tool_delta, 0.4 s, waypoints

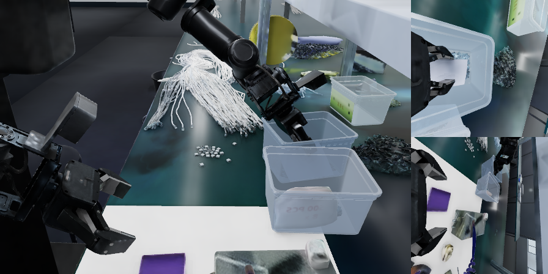R -100 338 386, 78 59 20, 23 2 -97, 107. L 268 446 796, 56 83 2, 21 -11 -97, 53. Camera 507, 0 46 89, 100 0 0

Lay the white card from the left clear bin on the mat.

L503506492495501497493
